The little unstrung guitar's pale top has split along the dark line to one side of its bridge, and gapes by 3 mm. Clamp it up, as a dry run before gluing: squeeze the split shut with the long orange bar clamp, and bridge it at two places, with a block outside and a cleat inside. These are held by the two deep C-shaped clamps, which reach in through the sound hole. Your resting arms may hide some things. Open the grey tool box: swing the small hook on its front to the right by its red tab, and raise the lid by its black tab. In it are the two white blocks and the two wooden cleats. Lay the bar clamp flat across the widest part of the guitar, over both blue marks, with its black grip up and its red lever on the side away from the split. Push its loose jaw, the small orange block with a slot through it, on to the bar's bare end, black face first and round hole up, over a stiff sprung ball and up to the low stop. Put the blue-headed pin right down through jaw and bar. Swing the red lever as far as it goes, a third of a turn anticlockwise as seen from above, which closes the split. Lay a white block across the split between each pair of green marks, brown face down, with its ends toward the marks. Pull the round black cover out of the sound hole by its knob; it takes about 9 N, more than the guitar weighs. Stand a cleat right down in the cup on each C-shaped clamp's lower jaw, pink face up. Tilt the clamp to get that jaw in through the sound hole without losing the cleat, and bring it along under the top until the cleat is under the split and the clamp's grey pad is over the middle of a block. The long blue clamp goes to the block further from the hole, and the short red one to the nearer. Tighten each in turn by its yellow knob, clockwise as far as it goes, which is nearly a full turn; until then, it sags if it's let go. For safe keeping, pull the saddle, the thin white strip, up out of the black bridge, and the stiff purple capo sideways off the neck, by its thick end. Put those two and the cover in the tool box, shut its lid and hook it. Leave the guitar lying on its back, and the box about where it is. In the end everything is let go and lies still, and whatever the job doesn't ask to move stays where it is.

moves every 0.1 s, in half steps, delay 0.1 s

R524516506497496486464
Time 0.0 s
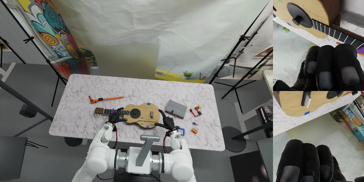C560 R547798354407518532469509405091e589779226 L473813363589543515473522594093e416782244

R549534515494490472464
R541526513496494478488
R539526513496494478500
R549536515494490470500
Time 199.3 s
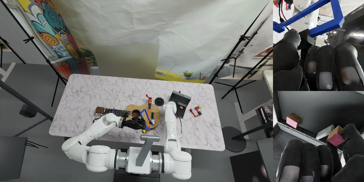C560 R588843405476596512434493425026e567790295 L514781343568559544573445460016e395768291

R496516502
R500520496
R501524492
R501530490
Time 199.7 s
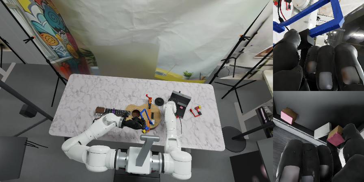C560 R587845407476596512437494423026e567790297 L514781343568559544573445460016e395768291

R501528490
R500512498
R500504500
hold
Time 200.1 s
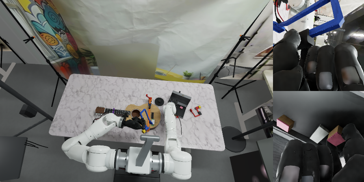C560 R588849405476596510437492423026e567790297 L514781343568559544573445460016e395768291

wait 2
R500500500500500500515
R500500500500500500515
R500500500500500500511
hold
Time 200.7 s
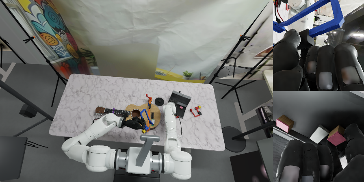C560 R587849405476596510437492423032e567790296 L514781343568559544573445460016e395768291

hold
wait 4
R502498500511498511500
R502494498519496521500
R510494493522498523500
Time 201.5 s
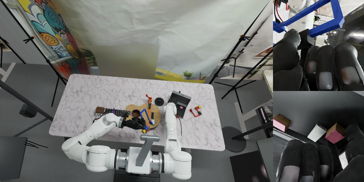C560 R587849406470594515438492422033e568790294 L514781343568559544573445460016e395768291

R508494495524500522500
R508494495524502522500
R506496496522502525500
R504498496522502525500
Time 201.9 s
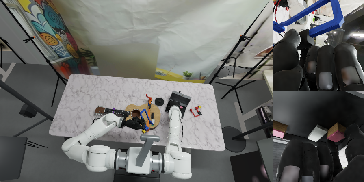C560 R587848405454583531439495421033e569793287 L514781343568559544573445460016e395768291

R504500496522502525500
R504504496522502525500
R504506496522502523500
R501508492520502523500
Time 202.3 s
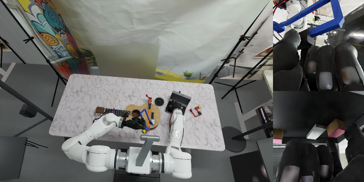C560 R588846406440567545439498421033e569794283 L514781343568559544573445460016e395768291

R500508494520500525500
R502508496522500525500
R504508494522502525500
R504506496511502515500
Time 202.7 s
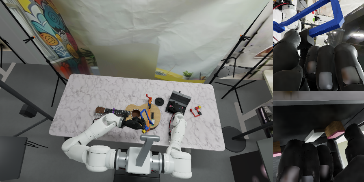C560 R588847405430546555438500421033e569795282 L514781343568559544573445460016e395768291

R504506498
hold
hold
hold
